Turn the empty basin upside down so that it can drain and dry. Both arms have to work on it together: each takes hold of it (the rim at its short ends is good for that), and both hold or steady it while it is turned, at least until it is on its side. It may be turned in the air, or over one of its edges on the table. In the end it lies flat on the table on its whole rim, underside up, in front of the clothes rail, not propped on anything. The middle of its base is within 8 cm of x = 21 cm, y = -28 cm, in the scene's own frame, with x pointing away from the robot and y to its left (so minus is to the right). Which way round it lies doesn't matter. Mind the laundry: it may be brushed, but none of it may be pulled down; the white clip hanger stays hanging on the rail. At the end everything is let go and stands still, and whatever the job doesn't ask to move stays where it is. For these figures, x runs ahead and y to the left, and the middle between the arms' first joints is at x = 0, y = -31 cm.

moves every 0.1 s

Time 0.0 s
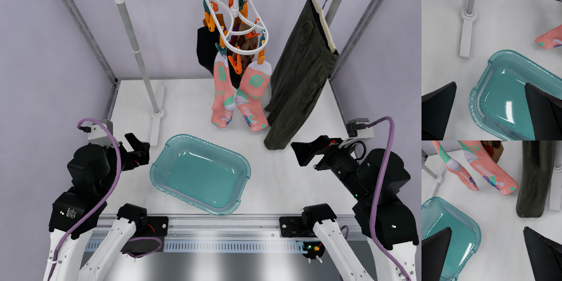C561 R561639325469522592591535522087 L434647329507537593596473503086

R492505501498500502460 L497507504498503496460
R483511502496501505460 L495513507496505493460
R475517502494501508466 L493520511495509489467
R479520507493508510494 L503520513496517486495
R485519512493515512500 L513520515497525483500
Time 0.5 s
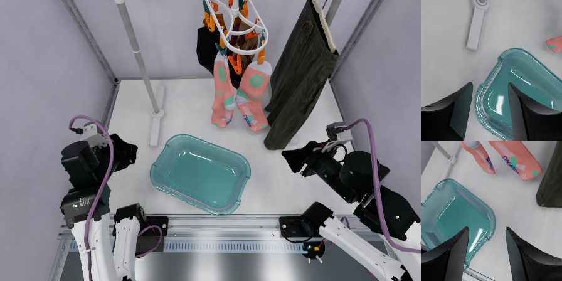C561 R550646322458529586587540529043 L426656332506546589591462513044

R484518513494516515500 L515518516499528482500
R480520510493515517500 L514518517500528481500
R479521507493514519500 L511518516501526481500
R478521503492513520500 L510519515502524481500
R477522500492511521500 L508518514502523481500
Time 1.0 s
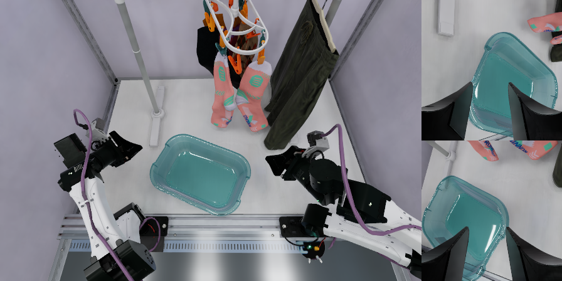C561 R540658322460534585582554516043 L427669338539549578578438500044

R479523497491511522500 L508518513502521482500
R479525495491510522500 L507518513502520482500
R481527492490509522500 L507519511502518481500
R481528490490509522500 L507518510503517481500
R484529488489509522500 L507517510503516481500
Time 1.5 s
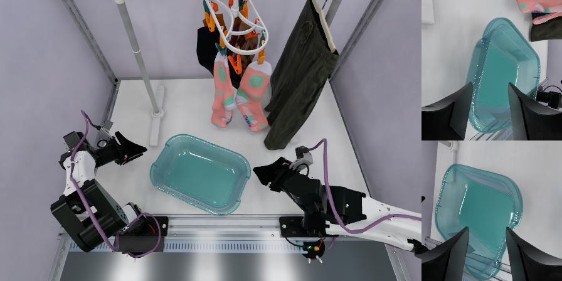C561 R532672317457538582571570504043 L429682343566544562558419496044

R485530485489509523500 L508515510503516480500
R492519492492508518500 L506502508505512486500
R494518492493509517500 L507498508505511486500
R496514493494509517500 L509496506505509487500
R496517490494508516500 L509498507503509485500
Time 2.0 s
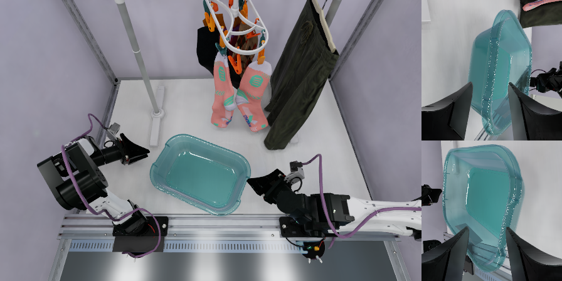C561 R527683310453541578558581493043 L430691345579534550543410493044

R498518490494507514500 L510500505502508485500
R500513495495508512500 L508495504502506487500
R501510497497507511500 L507491505504504489500
R502508499498507509500 L506489505504503491500
R502507499499506507500 L505488505503502491500
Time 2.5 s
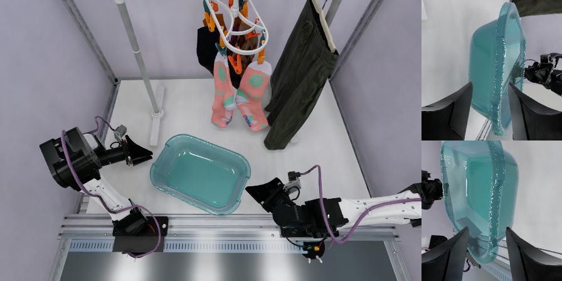C561 R526690306450542576549586485043 L432696346587526542533406492044

R502504500499506506500 L504489505502501491500
R502505500500505505500 L504489505501501492500
R503506501500505505500 L504489505501501492500
R503506501501504504500 L503489505501500492500
R503503503501504503500 L502487505502499493500
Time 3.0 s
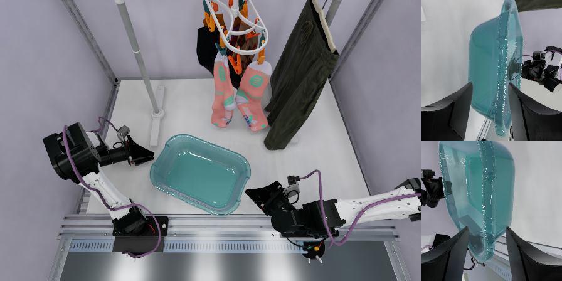C561 R525692304449542575544588481043 L433698346589523539528404492044

R503500504502504503500 L501486505502498494500
R503499504502504502500 L501485505502498495500
R504499504503503501500 L501485506502498496500
R504500504503503500500 L500485506501498496500
R504500505503503500500 L500487505501498496500
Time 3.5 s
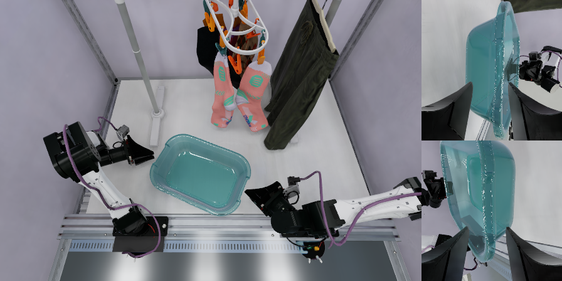C561 R525692304449541576542589480043 L433696347590520540525404491044

R504500504503503500500 L501490503500499497500
R503500503 L501494500
R501499502 L501497499
hold
hold
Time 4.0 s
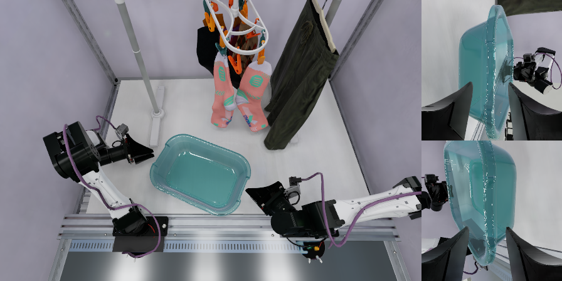C561 R526692305451539578541589481043 L433694347590517540523403491044

hold
hold
R493499500499497501500 L502504504501499501500
R486497500499495503500 L504506507
R485498502499495503500 L507507507
R485500502499495503500 L510505504
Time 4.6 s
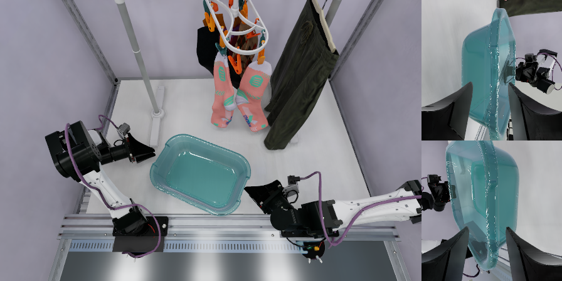C561 R525692307451538579540590482043 L435696348590518540523403491044

R486501502499495501500 L511503501
R487503502499495501500 L511502501
R487502502499495501500 L510502502
R487501501499495502500 L509502503
R487499500499495502500 L508502503
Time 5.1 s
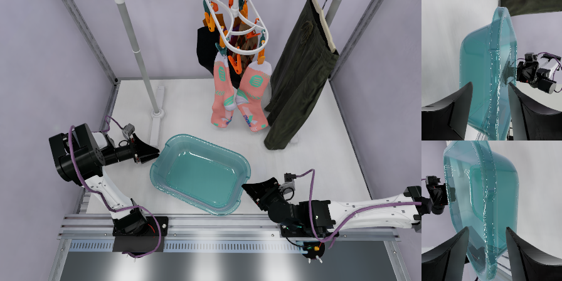C561 R523694310452538579540590481043 L439697348590519540524403491044

R487498500499495503500 L508501504
R490500500499496502500 L508501501
R493502500499496501500 L507500499
R494504500499497499500 L507499497
R496504500499497499500 L507499496501500499500
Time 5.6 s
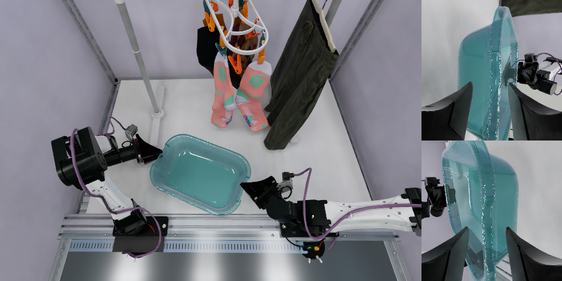C561 R522696312453538579541589481043 L442697348589519540524403492044

R495503499499497499500 L505498496
R495501498499496500500 L503498498
R494498497499496501500 L501499498
R494498496499496501500 L502499498
R495498496499496501500 L501499498
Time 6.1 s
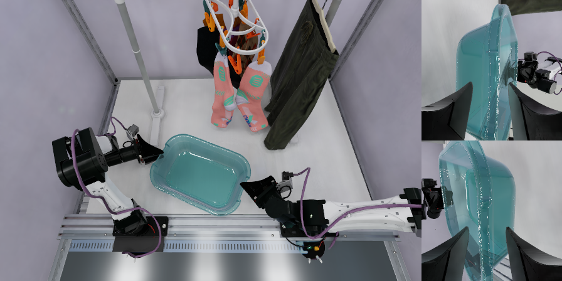C561 R522697312454539580542589481043 L443697347590519540524403492044

R495498496499496501500 L502499498
R495498497499497501500
R496498498
R498499499
hold
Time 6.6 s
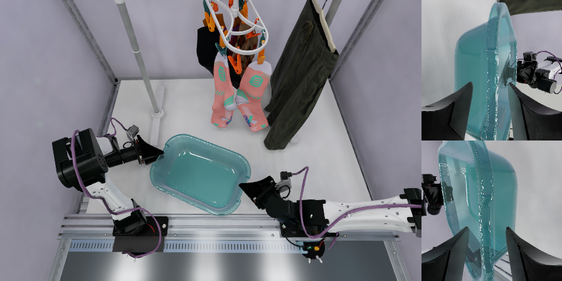C561 R521697311451539578542589482043 L443697347590518540524403491044

hold
hold
hold
hold
R500499501500500500460 L500500500500500500460
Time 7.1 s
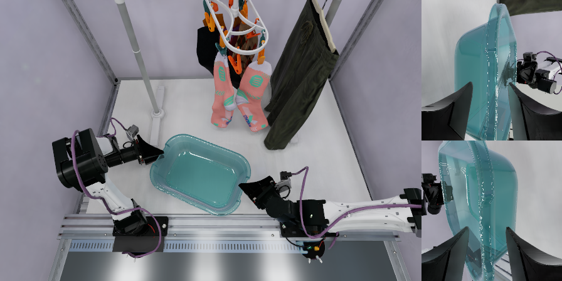C561 R521697311451539578542589482038 L443697347590518540524403491038

R500499501500500500460 L500500500500500500460
R500499500500500500468 L500500500500500500469
R500500499500500500487 L500500500499500500482
R500500499500500500487 L500500499498500499483
R500500500500500500487 L500500499498500499483
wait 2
R500492498493499502490 L501490498490500502490
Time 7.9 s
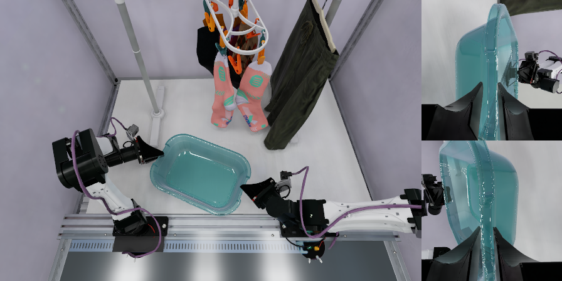C561 R521696311451539578542589481014 L443697347590518540525404489018

R500483497486498504490 L501480497482500505490
R500479495479498507490 L501475497475499507490
R499479493475497508490 L501472497471498509490
R498484490473497509490 L500478496468497509490
R497487487472496510490 L500483494466496508490
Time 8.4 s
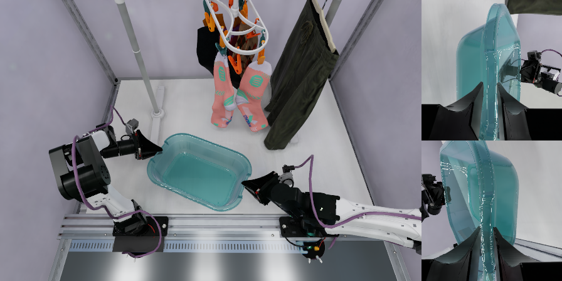C561 R521689312447550568534587463014 L443690347587536534535407507017

R498490484471496511490 L501485492465495507490
R499490483471495512490 L501484491464493507490
R500489482472495513490 L502483489464491506490
R501487482473494514490 L503481489464490506490
R503486483474495514490 L504481488465487505490
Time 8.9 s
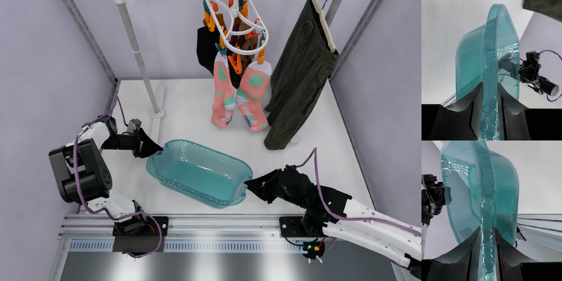C561 R523686310439560552522576439014 L444687345581555522546418536017

R505485484474496514490 L504481488465485504490
R507485486475497514490 L505482487466483504490
R508486485475497513490 L505481488466482503490
R509487485476497513490 L506482488467481503490
R510487485476497512490 L507483488467480502490
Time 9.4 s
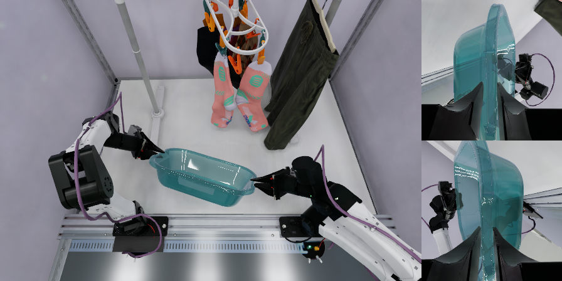C561 R528682311433562540508560421013 L447683339574566511546438564017

R511489486476497511490 L507484488468479503490
R510490486476497509490 L507486488469478503490
R510492485476497508490 L507488488470477503490
R510492484476497507490 L507490488470477503490
R511492485476498507490 L509493486470478503488
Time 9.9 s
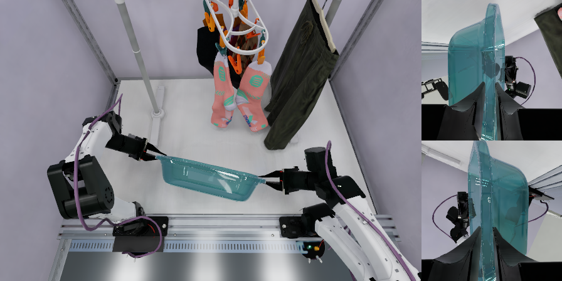C561 R535681312430566529498538408013 L450679334571571503534462586013

R511492487475499507490 L509497484470479504489
R511492489475500506490 L508499482470480505489
R510492490474500505490 L507500482470480505490
R510491492474502504490 L507501482470480505490
R511492494473503503490 L508502481470481505490
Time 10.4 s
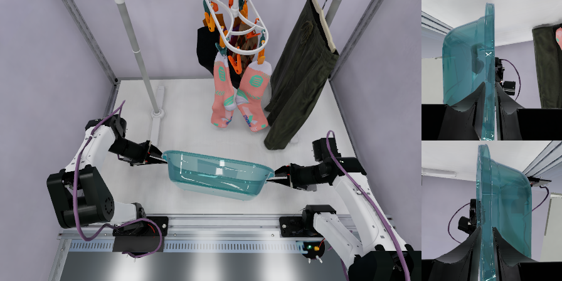C561 R541681312430570512495511401013 L454678328568573496518489598012

R511492495473504502490 L508502481470482505490
R511491496472505501490 L507502482470483505490
R509492497472505500490 L506503484469484505490
R509493497471505499490 L506504484469485506490
R508495497470505499490 L506506485469486506490
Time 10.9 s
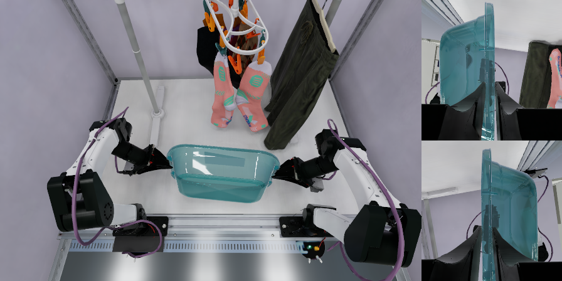C561 R545681315432573494490483402012 L457678323566573485503517598012

R507496497469505498490 L505508486468487506490
R505498498469506498490 L504511488468489506490
R504500499469506498490 L503514491468491505490
R502505501471506499490 L501520495471493505490
R500508503475506500490 L500523499474494505490
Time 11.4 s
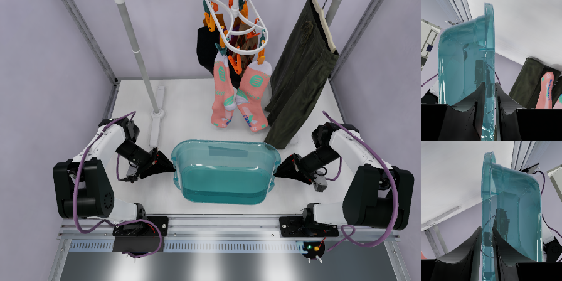C561 R548685316435571474487456411012 L459682321566569470495544589012

R499505502481505500490 L498518500481495505490
R498505500486505500490 L498518498485497504490
R498504500490505501490 L497517496489497504490
R497505499491505501490 L498519495490498504490
R497506498491504501490 L497519494490498504490
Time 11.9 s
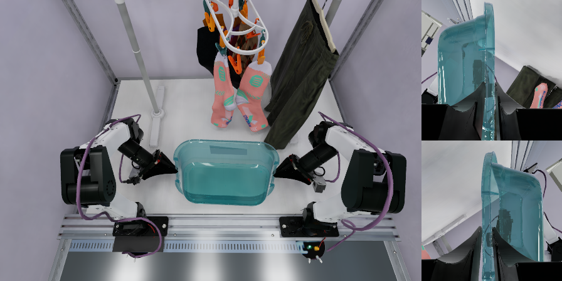C561 R549690317435569468485447416012 L459687321566566464493554584012

R496506496491504502490 L497518494490499504490
R496503496492504502490 L497514494491499504490
R496503495492504502490 L497514493491499504490
R495502494492504503490 L497513491491499504490
R495503492491503503490 L497515490490499504490
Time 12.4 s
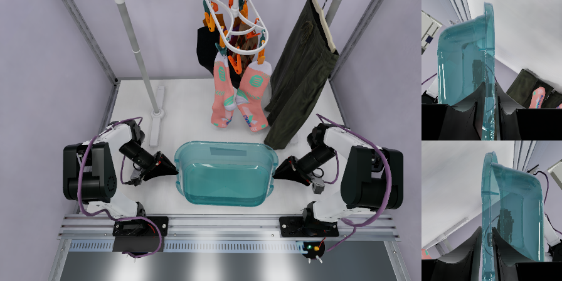C561 R549693317435569467484446418011 L459690321566565463493555583012

R495501493491503503490 L497513490490499504490
R495501493492503503490 L497511491491499504490
R495500494493503503490 L497510493493499504490
R495500494494503502490 L497509494494499504490
R495500494494503502490 L497509494494500504490
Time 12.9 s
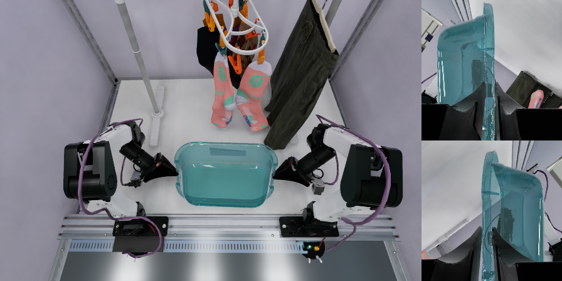C561 R549693316435568466484444419012 L459691320566564461492558581012

R495500495494503502490 L497508494494500504490
R495499495494503502490 L497508495495500504490
R496499496495502502490 L497506496496500503490
R496498498497501502490 L497504497498500502490
R497498499498501502490 L498502498
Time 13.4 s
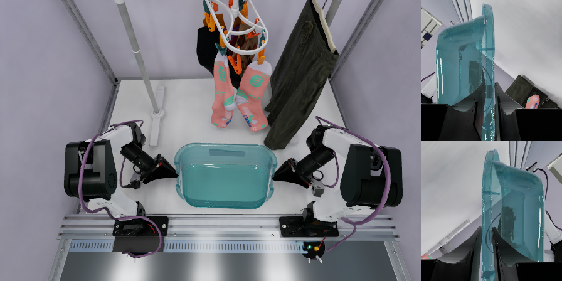C561 R549693315434567464483441421012 L459693319566563459489561578012

R497497499498501502490 L498502498
R497497499 L499501498
R497497499
R497497499
R497497499
R497497499
R498497500
R498497500
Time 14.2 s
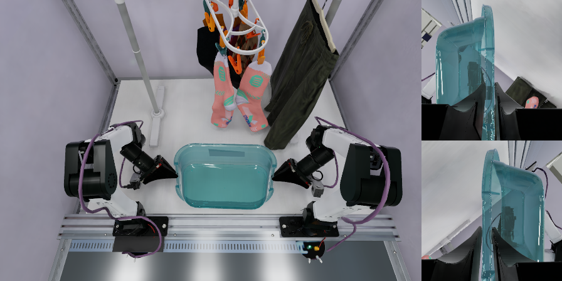C561 R548694315434566464483440422012 L459693319565564458489562578012

R498497500
R498497500
R499497500
R494502503498500502540 L505504503499501500540
R490506506497500502540 L510508505497501500540
R491515511494500502540 L510516511495500499540
R498525515493500498539 L509521518494499499539
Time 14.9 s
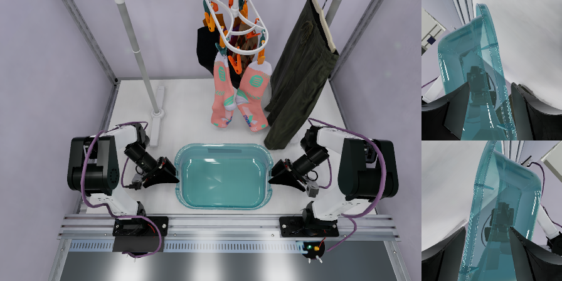C561 R544695315431560459486434426056 L460697318562562452491566574057

R503529518493500498534 L506523522493497498535
R505531520495499497524 L506524526495497498524
R507527518498498497500 L505519525497497498500
R507523514499498497500 L505515522499497498500
R509517512501498496500 L503509521500497497500
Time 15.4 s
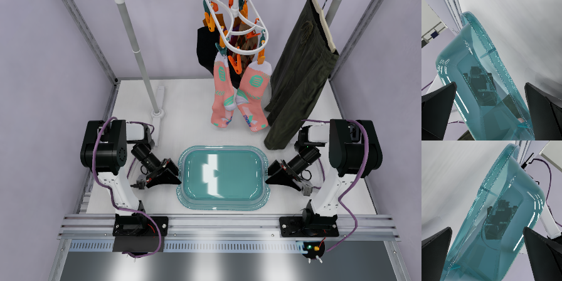C561 R544705319430553453486425436086 L460707321562556444490575565086

R511513512502498496500 L501505520501497497500
R516509514503498496500 L496502523503497497500
R521508516504497496500 L492503526505498498500
R528506516506497496500 L484502528507498498500
R535506515508496496500 L477501528509498498500
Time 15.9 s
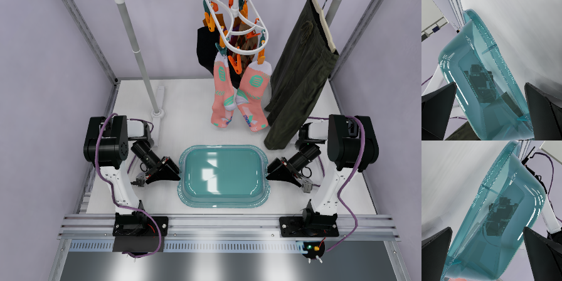C561 R546705324428551454486423438085 L458706324563552443490579561086

R539498509511495495500 L473493523513499498500
R541490502512493494500 L471485516516501499500
R537475496516493494500 L475470511519502499500
R534462493520492493500 L478456509523502500500
R526467492517492493500 L486459508519502500500
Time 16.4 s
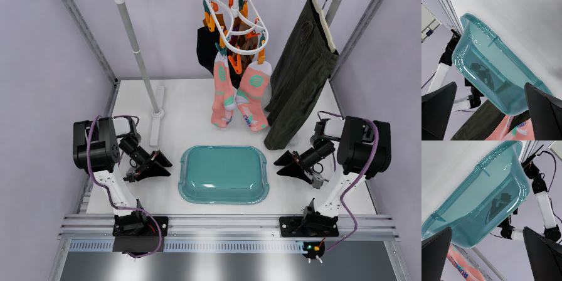C561 R555698327427558465484435426085 L449701329564561454490567574086

R520479491510492493500 L491470506513501500500
R515495490503493494500 L496484503506501499500
R514502491499494494500 L497492503
R514503492500494493500 L497493504
R514503493499495493500 L497493505
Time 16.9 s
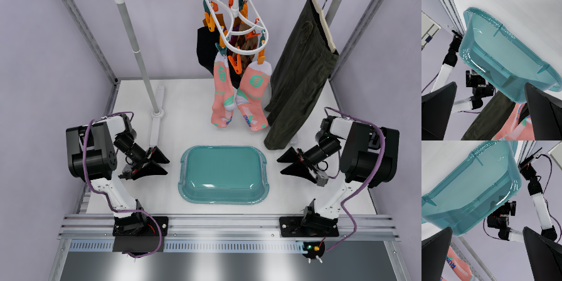C561 R557694327428560466486440422085 L448697329564564457491562578086

R513504494500495494500 L498494505
R510503495500496494500 L499495505
R507503495500496496500 L500496503
R504502496500498497500 L500497502
R502501498 L500498501
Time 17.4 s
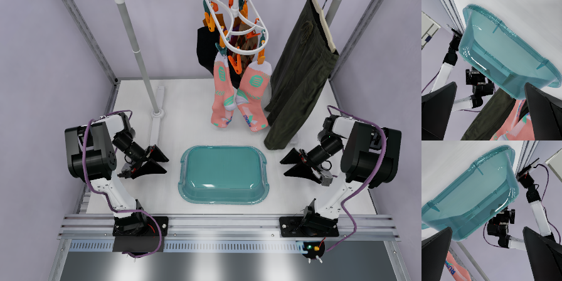C561 R560695325432564463486440421085 L448696330564564457491561579086

hold
hold
hold
hold
hold
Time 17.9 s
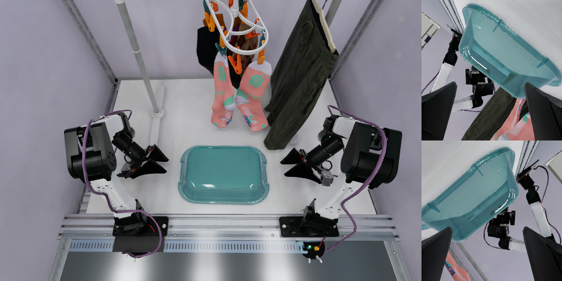C561 R560695325433564463486440421085 L447695330564564458491560579086

hold
hold
hold
hold
hold
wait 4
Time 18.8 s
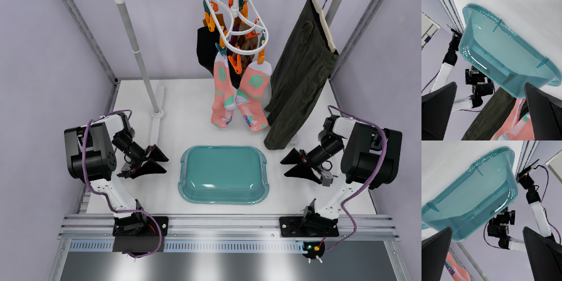C561 R560695325432564464486440421085 L447695330564564458491560579086

hold
hold
hold
hold
hold
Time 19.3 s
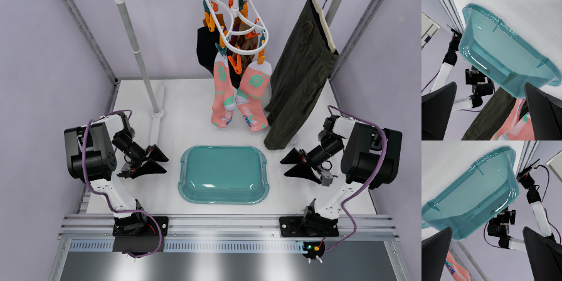C561 R560695325432564464486441421085 L447695330564564458491560579086

done
